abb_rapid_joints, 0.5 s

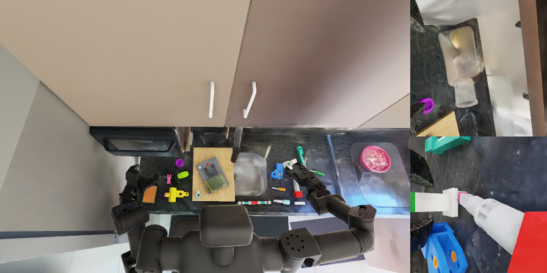R joints -66 -80 122 -84 99 22 -9, 435 -472 42, 71 27 -65, -35 94 0, 48. L joints 21 11 30 -155 -6 72 -48, 380 338 226, 80 -19 -56, -25 -97 -2, 95. Camera 77 58 1347, 39 -1 -92, 0 -100 1
T_ROB_R: MoveAbsJ [-65.5,-80.0,122.2,-84.0,99.2,22.2,-8.9], vmax, fine, tool0;
T_ROB_R: g_MoveTo 48.1;
T_ROB_L: MoveAbsJ [20.9,11.2,30.4,-154.9,-6.3,72.4,-48.5], vmax, fine, tool0;
T_ROB_L: g_MoveTo 94.6;

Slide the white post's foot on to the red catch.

T_ROB_R: MoveAbsJ [-65.5,-80.1,122.2,-84.1,99.0,22.1,-8.7], vmax, fine, tool0;
T_ROB_R: g_MoveTo 0.0;
